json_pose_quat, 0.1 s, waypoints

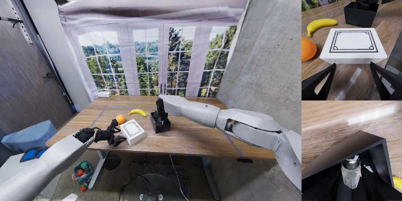R 714 -16 36, 7 -2 -100, 27 96 0, 46. L 593 256 45, 49 -67 -56, -80 -60 1, 89. Base. Camera 153 62 574, 86 0 -51, 0 -100 0
{"right": {"position": [0.714, -0.016, 0.036], "rotation": [0.035, 0.135, 0.990, -0.006], "gripper": 0.046}, "left": {"position": [0.593, 0.256, 0.045], "rotation": [0.214, 0.791, -0.392, 0.418], "gripper": 0.089}, "base": [0.000, 0.000, 0.000]}

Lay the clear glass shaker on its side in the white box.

{"right": {"position": [0.713, -0.015, 0.034], "rotation": [0.029, 0.129, 0.991, -0.003], "gripper": 0.041}, "left": {"rotation": [0.212, 0.795, -0.391, 0.413]}, "base": [0.000, 0.000, 0.001]}
